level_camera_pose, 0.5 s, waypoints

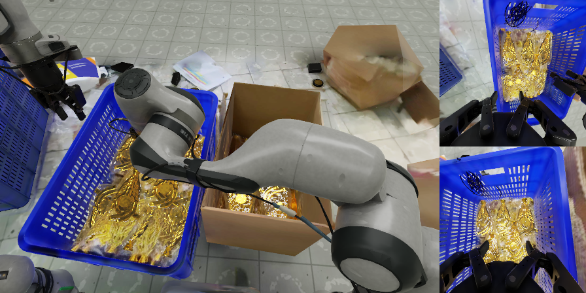R -185 640 435, -7 96 27, 98 12 -17, 89. L -423 534 461, 13 97 -21, 97 -16 -16, 59. Camera 1032, 0 83 56, 100 0 0
R454660359493596527598512483089 L394633365513597479597484484059

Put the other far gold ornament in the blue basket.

done
